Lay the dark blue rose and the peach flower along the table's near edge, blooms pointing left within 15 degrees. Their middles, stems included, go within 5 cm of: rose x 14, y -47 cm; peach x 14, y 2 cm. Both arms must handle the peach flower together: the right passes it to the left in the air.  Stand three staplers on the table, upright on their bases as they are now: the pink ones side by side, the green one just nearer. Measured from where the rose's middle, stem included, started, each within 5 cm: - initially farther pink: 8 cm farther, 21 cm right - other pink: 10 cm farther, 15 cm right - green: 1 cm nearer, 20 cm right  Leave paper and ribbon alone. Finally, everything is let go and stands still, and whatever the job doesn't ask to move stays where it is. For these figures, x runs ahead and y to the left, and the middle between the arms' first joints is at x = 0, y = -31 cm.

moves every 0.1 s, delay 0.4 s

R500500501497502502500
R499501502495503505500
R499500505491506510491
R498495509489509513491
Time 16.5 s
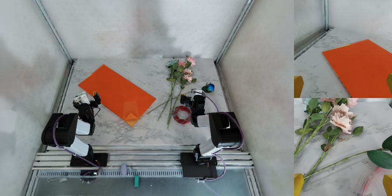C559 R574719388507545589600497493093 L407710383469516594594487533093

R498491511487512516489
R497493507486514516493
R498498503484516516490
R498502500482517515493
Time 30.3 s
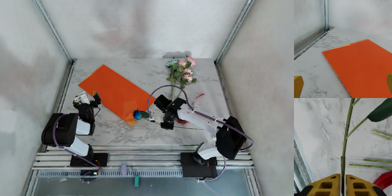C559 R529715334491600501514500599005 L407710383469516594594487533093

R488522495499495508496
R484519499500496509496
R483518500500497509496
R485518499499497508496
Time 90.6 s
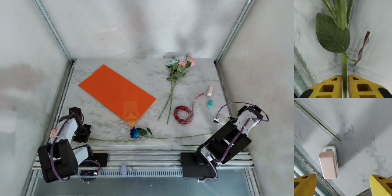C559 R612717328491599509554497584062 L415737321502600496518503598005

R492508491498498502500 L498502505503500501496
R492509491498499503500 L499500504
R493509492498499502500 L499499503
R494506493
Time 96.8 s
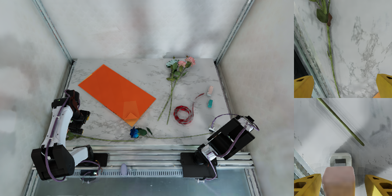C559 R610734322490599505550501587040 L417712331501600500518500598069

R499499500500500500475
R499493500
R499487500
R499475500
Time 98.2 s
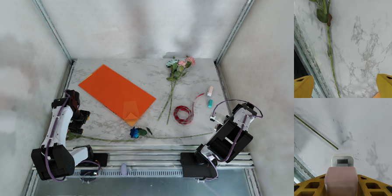C559 R609720333492599506557500582026 L417712331501600500518500598069

R504493549503525496490
R505493552504525495490
R505493552504524495490
R505494553505524496490
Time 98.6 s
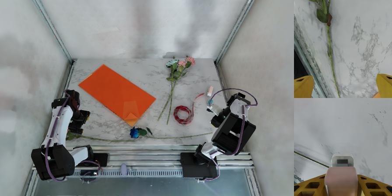C559 R605721343490599501572506569026 L417712331501600500518500598069

R505494553505524496490
R504494553505524496490
R503493554505523496490
R502493554505523496490
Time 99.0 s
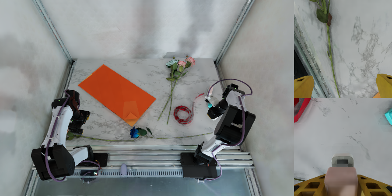C559 R603720356492600501584506553026 L417712331501600500518500598069

R502494553505523496490
R502494551505523497490
R501495550504523497490
R500495549504523498490
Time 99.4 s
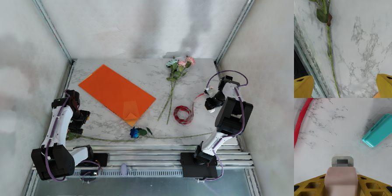C559 R602720369494600502593505536026 L417712331501600500518500598069

R499495547503523498490
R497496544502523499490
R498496542502523499490
R497497542501522499490
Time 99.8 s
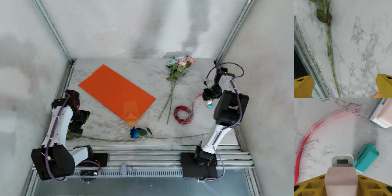C559 R600720384497600506599502517026 L417712331501600500518500598069

R497497541501522499490
R497503539501521499490
R497508534501520499490
R499509522500515499490
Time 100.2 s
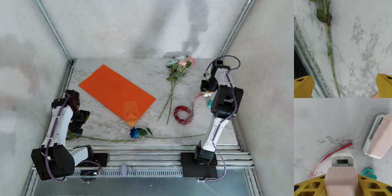C559 R599720398499600508600501497026 L417712331501600500518500598069

R500513515500511498490
R501514510500508498490
R502514511501506498490
R502514513502505498490
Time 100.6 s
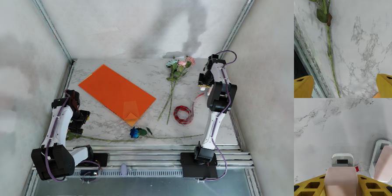C559 R597722410500600510598502480026 L417712331501600500518500598069

R502511514503504498490
R502509514504503497490
R502508514505502497490
R503510514505501497490
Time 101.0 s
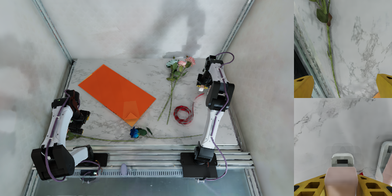C559 R596727411500600506596501473026 L417712331501600500518500598069

R503511512504501498490
R503511512504501498490
R503512512504501498490
R502511511503501498490
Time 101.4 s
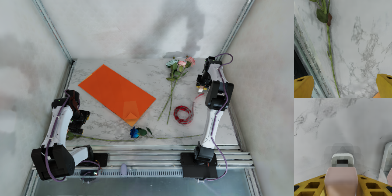C559 R596729411501600505596501471026 L417712331501600500518500598069

R502510510503501498490
R502508510503501498490
R502506510504501498490
R502505510504501498490
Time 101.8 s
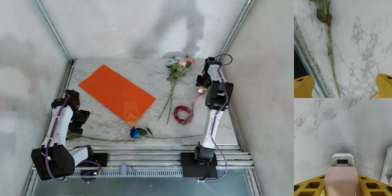C559 R596730411501600506596501471026 L417712331501600500518500598069

R502505510504501498490
R502503510503501498490
R502503507
R501502504
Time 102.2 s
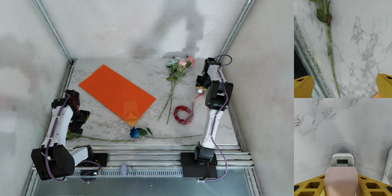C559 R596732411501600506596501471026 L417712331501600500518500598069

R501499503
R501496503
R501496503
R501496503
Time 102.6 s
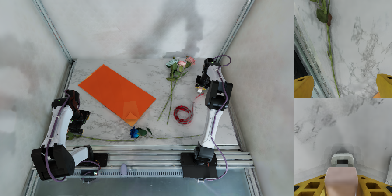C559 R597733413502600507595500470026 L417712331501600500518500598069

R501496503
R500497502
hold
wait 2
R500500499500500500514
